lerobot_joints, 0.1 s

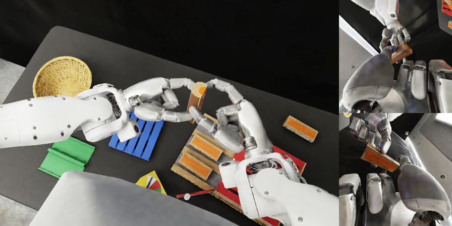R joints 97 -50 -29 114 -17 -42 25, 431 7 323, 11 99 -3, -97 11 22, 50, tips -49 -67 197, -47 -128 196, -21 -78 98, -2 -81 93, 17 -87 81. L joints 69 -50 -1 95 -37 -11 29, 427 17 285, -15 -99 2, 97 -15 -20, 36, tips -47 77 196, -45 123 195, -19 78 100, 0 81 94, 19 84 83. Camera 197 -11 842, 34 12 -93, 34 -94 0
{"right_j1.pos": 96.8, "right_j2.pos": -49.5, "right_j3.pos": -28.8, "right_j4.pos": 113.5, "right_j5.pos": -17.4, "right_j6.pos": -41.9, "right_j7.pos": 24.5, "right_grip.pos": 53, "right_thumb_x.pos": -49.3, "right_thumb_y.pos": -66.9, "right_thumb_z.pos": 197.3, "right_index_x.pos": -46.7, "right_index_y.pos": -127.6, "right_index_z.pos": 195.8, "right_middle_x.pos": -21.2, "right_middle_y.pos": -78.4, "right_middle_z.pos": 97.9, "right_ring_x.pos": -2.4, "right_ring_y.pos": -81.2, "right_ring_z.pos": 92.6, "right_little_x.pos": 17.0, "right_little_y.pos": -86.9, "right_little_z.pos": 81.4, "left_j1.pos": 68.7, "left_j2.pos": -50.4, "left_j3.pos": -1.3, "left_j4.pos": 95.2, "left_j5.pos": -37.4, "left_j6.pos": -11.2, "left_j7.pos": 28.6, "left_grip.pos": 38, "left_thumb_x.pos": -46.7, "left_thumb_y.pos": 77.1, "left_thumb_z.pos": 196.2, "left_index_x.pos": -45.4, "left_index_y.pos": 122.7, "left_index_z.pos": 195.3, "left_middle_x.pos": -18.8, "left_middle_y.pos": 78.3, "left_middle_z.pos": 100.3, "left_ring_x.pos": -0.3, "left_ring_y.pos": 81.4, "left_ring_z.pos": 93.9, "left_little_x.pos": 19.3, "left_little_y.pos": 84.1, "left_little_z.pos": 82.7}

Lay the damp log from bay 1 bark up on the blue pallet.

{"right_j1.pos": 99.2, "right_j2.pos": -53.3, "right_j3.pos": -29.4, "right_j4.pos": 115.3, "right_j5.pos": -17.8, "right_j6.pos": -39.4, "right_j7.pos": 23.6, "right_grip.pos": 56, "right_thumb_x.pos": -49.0, "right_thumb_y.pos": -67.5, "right_thumb_z.pos": 197.2, "right_index_x.pos": -46.5, "right_index_y.pos": -127.1, "right_index_z.pos": 195.8, "right_middle_x.pos": -21.1, "right_middle_y.pos": -78.4, "right_middle_z.pos": 97.9, "right_ring_x.pos": -2.4, "right_ring_y.pos": -81.2, "right_ring_z.pos": 92.5, "right_little_x.pos": 17.0, "right_little_y.pos": -86.9, "right_little_z.pos": 81.3, "left_j1.pos": 68.7, "left_j2.pos": -50.4, "left_j3.pos": -1.3, "left_j4.pos": 95.2, "left_j5.pos": -37.4, "left_j6.pos": -11.2, "left_j7.pos": 28.6, "left_grip.pos": 19, "left_thumb_x.pos": -46.7, "left_thumb_y.pos": 77.1, "left_thumb_z.pos": 196.2, "left_index_x.pos": -45.4, "left_index_y.pos": 122.7, "left_index_z.pos": 195.2, "left_middle_x.pos": -18.8, "left_middle_y.pos": 78.3, "left_middle_z.pos": 100.3, "left_ring_x.pos": -0.3, "left_ring_y.pos": 81.4, "left_ring_z.pos": 93.9, "left_little_x.pos": 19.3, "left_little_y.pos": 84.1, "left_little_z.pos": 82.7}
